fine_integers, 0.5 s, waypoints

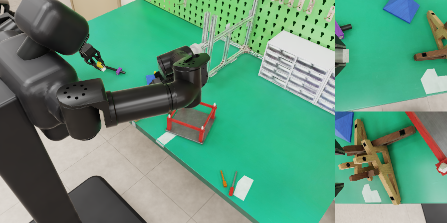R 465 16 157, -4 55 -83, -97 19 17, 41. L 413 374 107, 36 -36 -86, -91 6 -40, 19. Camera -202 -740 1057, 49 49 -72, 72 -70 1
46475,1567,15735,-16838,21562,6818,4057,41283,37361,10676,-19654,22625,-8080,1941

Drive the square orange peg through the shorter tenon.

45205,-7405,17555,-10275,25419,9801,3190,40777,29195,12092,-21159,18965,-15062,0
